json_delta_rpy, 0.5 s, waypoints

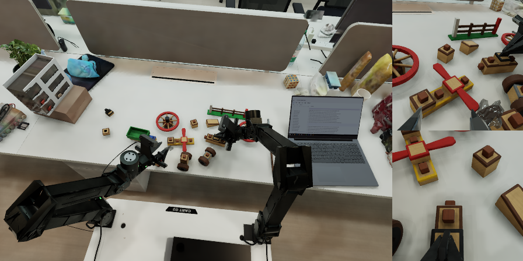R 386 -121 65, 19 78 -60, 97 -24 0, 6. L 283 111 111, 80 -54 -27, -51 -84 18, 41. Camera -101 -41 888, 52 3 -85, 9 -100 2

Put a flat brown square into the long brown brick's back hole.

{"right": {"position": {"x": 0.0, "y": 0.1, "z": -0.1}, "grip": 0.23}, "left": {"position": {"x": 0.1, "y": 0.0, "z": 0.0}, "rotation": {"roll": 0.0, "pitch": 0.1, "yaw": -0.1}}}
